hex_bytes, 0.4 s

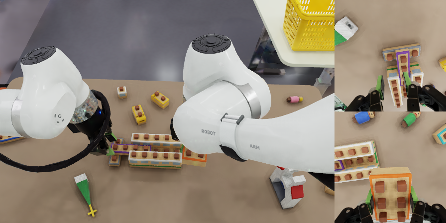R 78 647 396, 0 100 0, 99 0 -15, 64. L -164 682 418, 25 97 -1, 4 0 100, 39. Camera 778, 0 78 62, 100 0 0

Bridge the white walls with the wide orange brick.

90E60B86680580872AB6C8038007FC8008008008F1
